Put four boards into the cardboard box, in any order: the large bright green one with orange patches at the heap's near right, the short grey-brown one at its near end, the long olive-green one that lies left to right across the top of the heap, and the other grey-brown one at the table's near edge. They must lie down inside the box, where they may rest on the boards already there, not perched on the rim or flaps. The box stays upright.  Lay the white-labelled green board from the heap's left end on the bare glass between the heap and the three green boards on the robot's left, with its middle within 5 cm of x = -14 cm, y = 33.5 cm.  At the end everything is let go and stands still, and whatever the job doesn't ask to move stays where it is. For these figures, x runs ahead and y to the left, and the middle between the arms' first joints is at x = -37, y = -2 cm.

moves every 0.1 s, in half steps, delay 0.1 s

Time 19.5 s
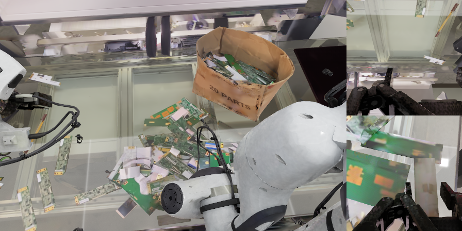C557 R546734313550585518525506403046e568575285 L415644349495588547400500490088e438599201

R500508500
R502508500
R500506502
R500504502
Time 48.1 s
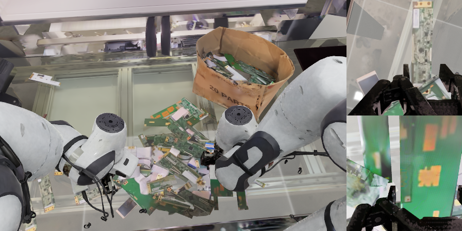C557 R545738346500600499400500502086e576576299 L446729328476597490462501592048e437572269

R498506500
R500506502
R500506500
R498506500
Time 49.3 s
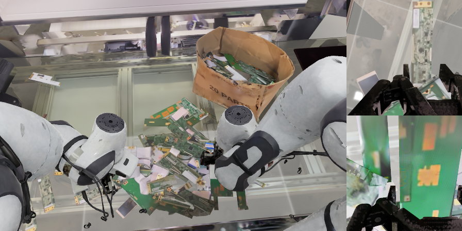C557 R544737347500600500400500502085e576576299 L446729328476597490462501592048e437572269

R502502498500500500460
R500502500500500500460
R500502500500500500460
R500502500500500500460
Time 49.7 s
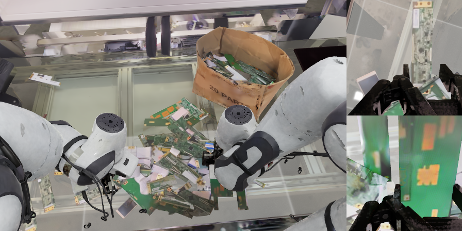C557 R544737346500600500400500502073e576576298 L446729328476597490462501592048e437572269

hold
hold
hold
hold
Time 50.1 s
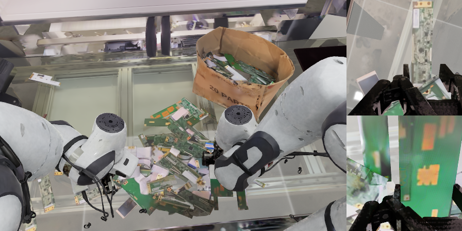C557 R544737346500600500400500502073e576576298 L446729328476597490462501592048e437572269

R500494500
R500486500
R500466500
R500450498
R500464496
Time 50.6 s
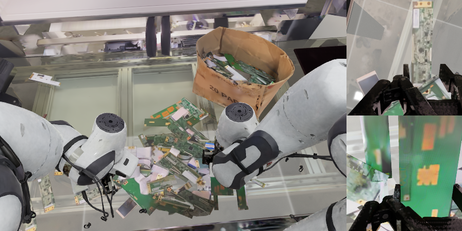C557 R544733347500600500400500502073e577575294 L446729328476597490462501592048e437572269

R500488496
R498504498
hold
R500496502
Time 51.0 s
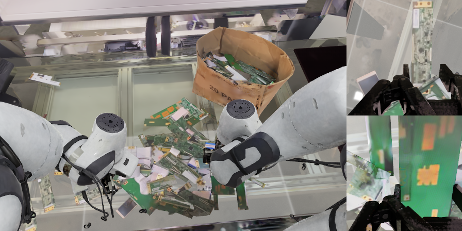C557 R544731346500600499400500502073e578573289 L446729328476597490462501592048e437572269

hold
hold
hold
hold
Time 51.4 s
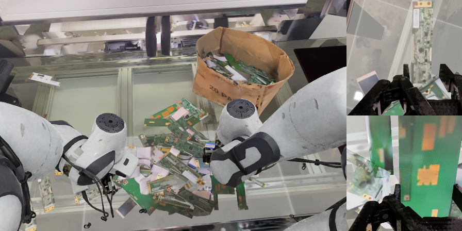C557 R545730346500600500400500502073e578573288 L446729328476597490462501592048e437572270

hold
L498506502499500506500
L496512502497500510500
L496514502497500512500
L498514504497502512500
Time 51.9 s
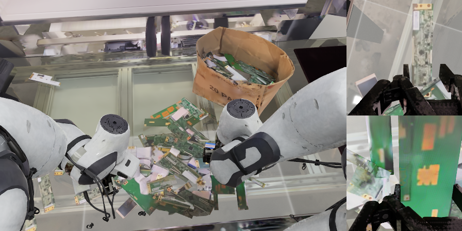C557 R545730346500600500400500502073e578573288 L445730328473596489462500592048e438572272

L496512502497502512500
L496512502495500510500
L496512502497500506500
L494512501
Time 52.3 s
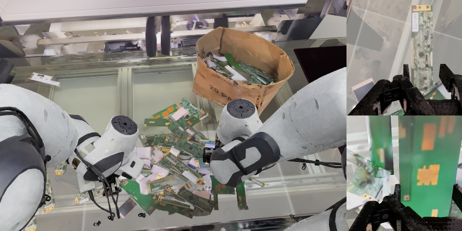C557 R545730346500600500400500502073e578573288 L444733328466593487463500593048e440573278

L496512500
L496514500
L496514500
L496512500
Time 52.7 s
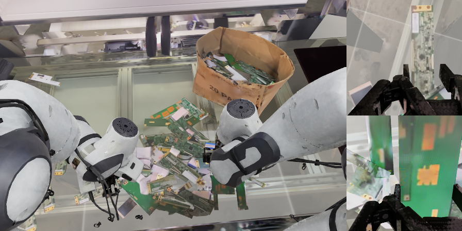C557 R545730346500600500400500502073e578573288 L443735328466593487463500593048e441574281

L496508502
L498504502
L498504502
L498506500
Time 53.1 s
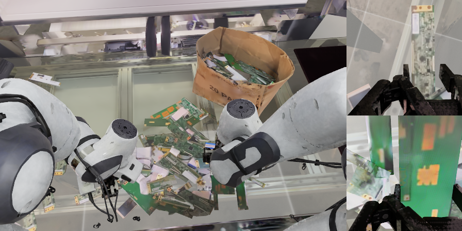C557 R545730346500600500400500502073e578573288 L443736327466593487463500593048e441574283

L498506500
L498506502
L498504502
L498506502
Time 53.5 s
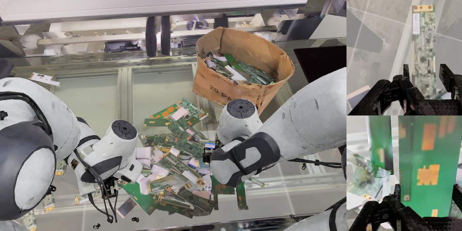C557 R545730346500600500400500502073e578573288 L443737327466593487463500593048e441575284

L498506502
L498506502
L498504502
L498504502
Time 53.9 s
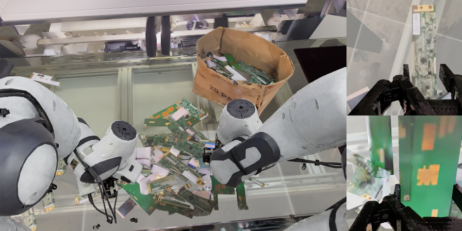C557 R545730346500600500400500502073e578573288 L442738327466593487463500593048e442575285

L498506502
L498506500
L498506502
L498506502
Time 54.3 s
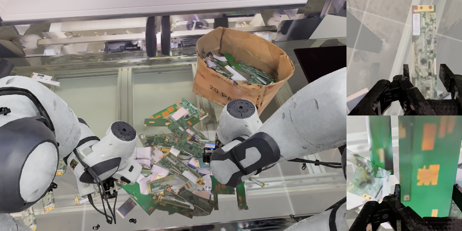C557 R545730346500600500400500502073e578573288 L442738327466593487463500593048e442575285

L500500500
hold
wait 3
L500498500
L500498500500500500460
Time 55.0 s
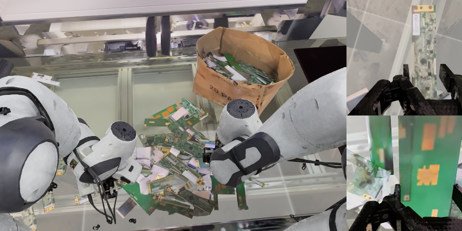C557 R545730346500600500400500502073e578573288 L442738327466593487463500593048e442575285

L500498500500500500460
L500498500500500500460
L500498500500502500466
L502500500500500500467
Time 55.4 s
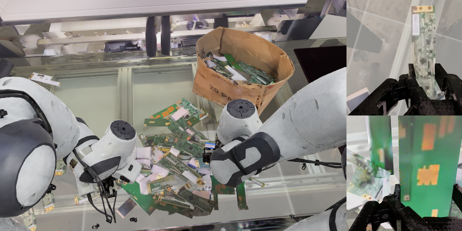C557 R545730346500600500400500502073e578573288 L442737327466593487463500593034e441575284

L502498502500500500467
L500498502500500500467
hold
hold
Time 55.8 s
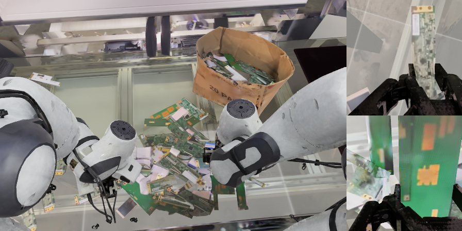C557 R545730346500600500400500502073e578573288 L442737327466593487463500593033e441575284

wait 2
L500498500500500504490
L498496500
L486496495
L471498487
L459498482
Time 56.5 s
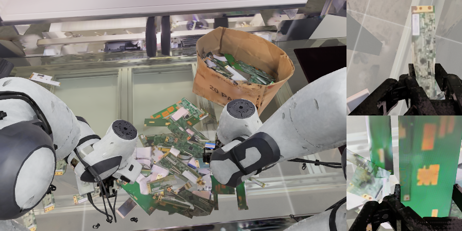C557 R545730346500600500400500502073e578573288 L440736327464592486463499593034e441574283

L463498487
L475498492
L486494495
L490488495
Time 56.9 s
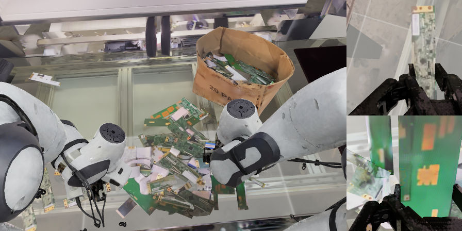C557 R545730346500600500400500502073e578573288 L434736324464592486463499593034e438573280

L490474495
L490464495
L494476495
L498494496
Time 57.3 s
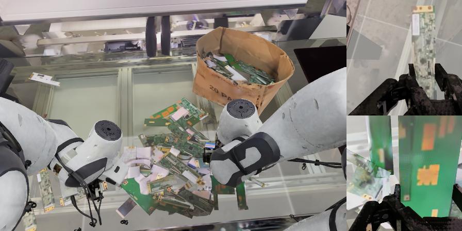C557 R545730346500600500400500502073e578573288 L432730324464592487463499593033e436572272

L502506496
L502504502
hold
hold
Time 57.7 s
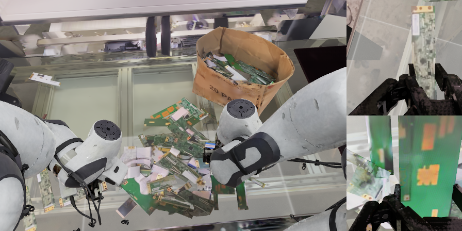C557 R545730346500600500400500502073e578573287 L432730324464592487463499593033e436572272

hold
R501478508500494500490 L486502499498474500490
R503456514500488500490 L472500497498450500490
R509422535500480500490 L464500501496442498490
R513406549500474500490 L468500499498442498490
R519402572498472500490 L474506496496444498490
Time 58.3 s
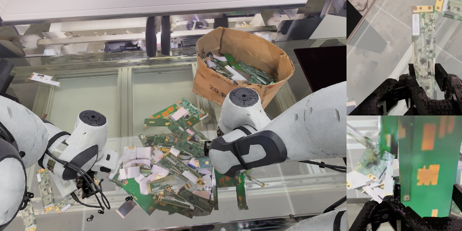C557 R545719351500600501400500491073e581572278 L427731323472592474433500574033e435572275

R520406582498470500490 L474508500496446498490
R524410591498468500490 L480516502498450498490
R524410591498468500490 L484522501498452498490
R524412591498470498490 L494524499498474500490
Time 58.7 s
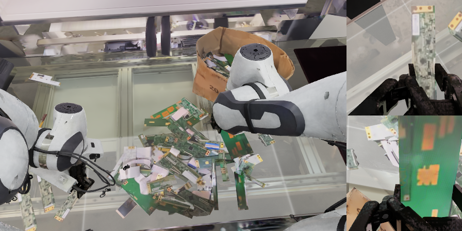C557 R550696371500600501406500465073e585571274 L421734323487592464407502538033e434574282

R523416595498470498490 L500520502
R524430605498468500490 L504508502
R526438613498466500490
R527456621498466500490 L500498500500500498517
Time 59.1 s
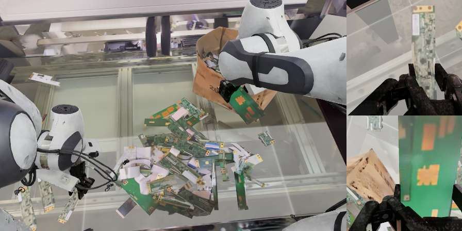C557 R554681389500600501415500447073e585572281 L421736323488592463407502536033e434575286

R524466625498466498490 L500498500500500498517
R526482631498468500490 L500500498500500500517
R526492631498470500490 L500500498500500500510
R526502633498468500490
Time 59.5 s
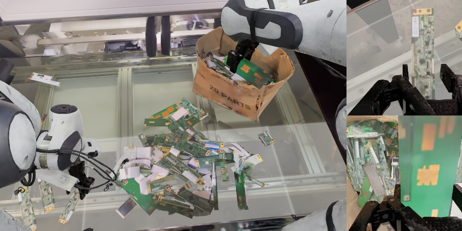C557 R559675414500600500431500427073e582576300 L421736323488592463407502535050e434575286

R524504631498468500490
R521534618498472500490 L503480508
R522564607498474500490 L506458517
R512606565500486500490 L510430527
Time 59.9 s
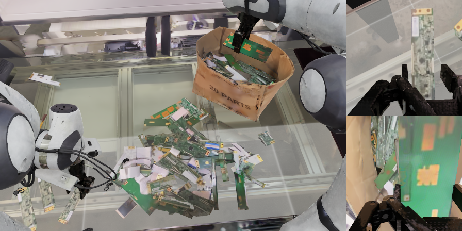C557 R563679439500600499449500414073e581587322 L421734324488592463407502535051e433574283

R505622533 L511418529
R502622504 L511416531
R504616504 L511418531
R506590505 L510432527
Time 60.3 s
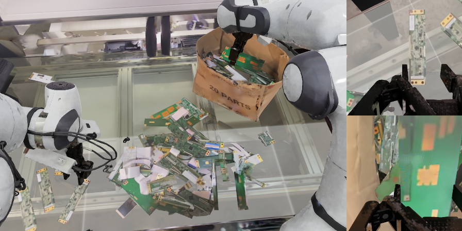C557 R564704445500600499452499412073e580597333 L423717330488592463406502535051e433572270

R503568506 L510446521
R504540504 L505474509
R504530502 L502494502
R504518502 L500504498
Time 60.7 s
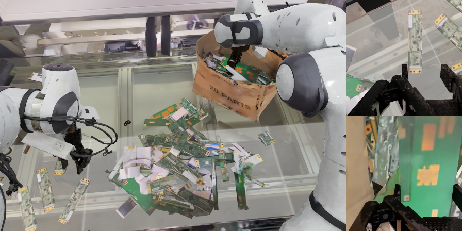C557 R564716445500600499452500412073e579602337 L425708334488592463407502535051e432572265

R504508502
R504502502500500500515
R504502502500500500515
R504502500500500500515
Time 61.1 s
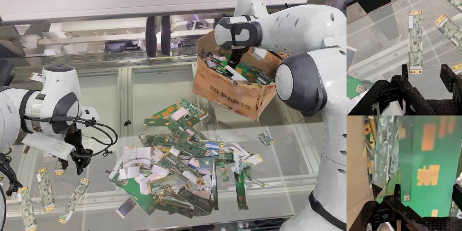C557 R564718445500600500452500412076e579602338 L425708334488592463407502535051e432572265

R502502500500500500509
hold
hold
hold
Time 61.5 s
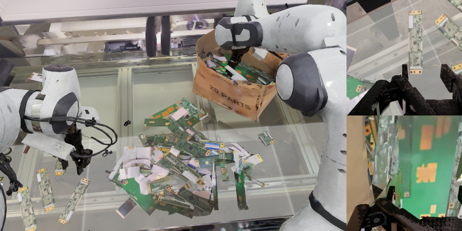C557 R565718445500600500452500412088e580602337 L425708334488592463407502535051e432572265

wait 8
R500482500
R500462500
R500426498
R498406496
R498388496
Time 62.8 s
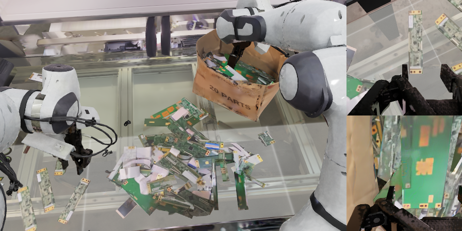C557 R565708446500600500452500412088e580599335 L425708334488592463407502535051e432572265

R500384496
R500392498
R500402498
R498430498
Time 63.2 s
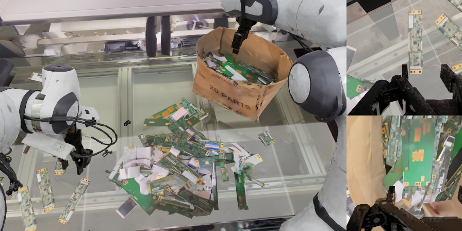C557 R565682446500600500452500412088e581593329 L425708334488592463407502535051e432572265

R500448498
R500478498
R500494498
hold
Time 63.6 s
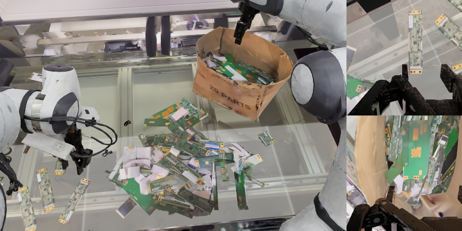C557 R565676446500600500452500412088e581592328 L425708334488592463407502535051e432572265

hold
hold
hold
hold
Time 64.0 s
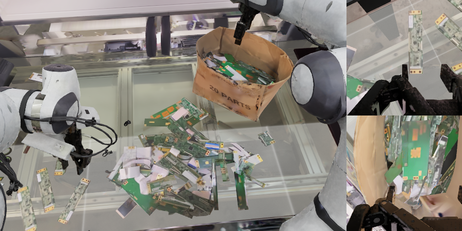C557 R565676446500600500452500412088e581592328 L425708334488592463407502535051e432572265

hold
hold
hold
hold
